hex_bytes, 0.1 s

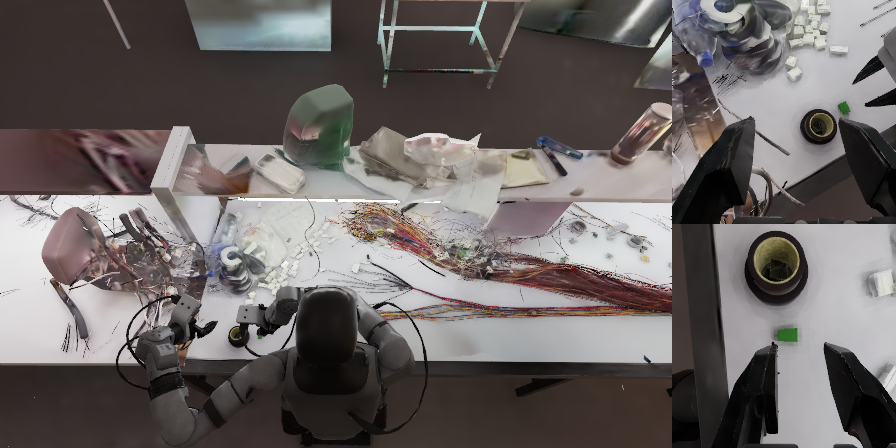R -210 1018 327, -45 89 6, 6 -3 100, 32. L -339 918 320, 33 71 61, 88 -1 -47, 60. Camera 1085, 1 83 56, 100 -1 0

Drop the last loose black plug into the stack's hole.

7F77FB81280980480197E8008008008008008003E1
